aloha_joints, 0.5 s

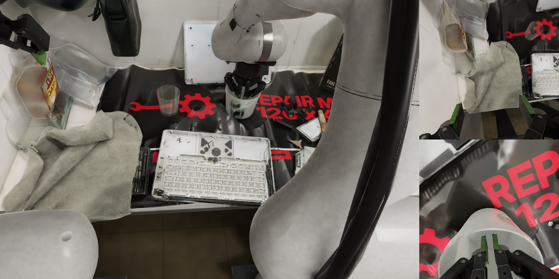R joints -2 27 2 -119 -1 146 27, 587 -221 47, 0 1 -100, -42 -91 -1, 12. L joints 4 -62 5 -162 1 125 10, 345 269 371, 43 -1 -90, -2 -100 0, 87. Camera -125 -5 694, 64 -11 -76, -10 -99 6
[0.075, -1.078, 0.095, -2.820, 0.025, 2.186, 0.172, 1.00, -0.036, 0.463, 0.034, -2.081, -0.022, 2.546, 0.466, 0.14]

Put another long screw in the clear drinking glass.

[0.075, -1.078, 0.095, -2.820, 0.025, 2.186, 0.172, 1.00, -0.013, 0.270, 0.046, -2.108, 0.011, 2.348, 0.514, 0.15]
